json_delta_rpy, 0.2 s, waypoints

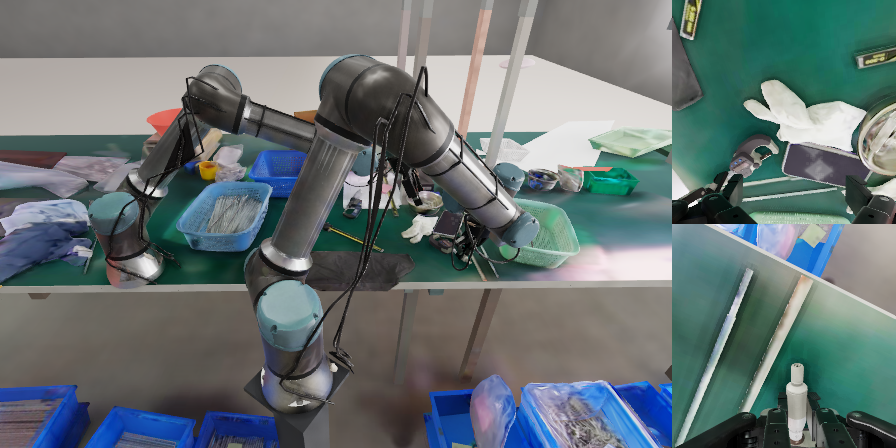R 596 -456 22, 13 22 -97, -87 49 0, 19. L 645 -281 135, 18 -45 -87, 92 38 -1, 87. Camera -325 -636 706, 68 48 -56, 57 -82 0

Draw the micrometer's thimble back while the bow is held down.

{"right": {"position": {"x": -0.1, "y": -0.1, "z": 0.0}, "rotation": {"roll": 0.0, "pitch": -0.1, "yaw": 0.1}, "grip": 0.00}, "left": {"position": {"x": -24.8, "y": -69.9, "z": -76.2}, "rotation": {"roll": -0.5, "pitch": -0.4, "yaw": -7.9}}}
